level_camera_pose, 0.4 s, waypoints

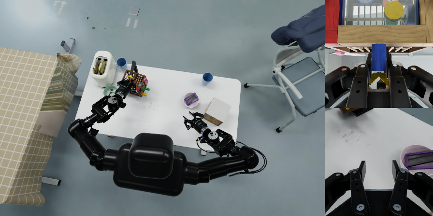R 156 1298 326, -51 55 66, 79 0 61, 48. L -217 1239 558, 32 48 82, -93 1 36, 23. Camera 1444, -1 96 28, 100 1 0
R539825332449555566579500561048 L446810389532548582407501536023

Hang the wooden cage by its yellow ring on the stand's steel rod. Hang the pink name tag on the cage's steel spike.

R539825332449554567579500561048 L446810389532548582407501536050
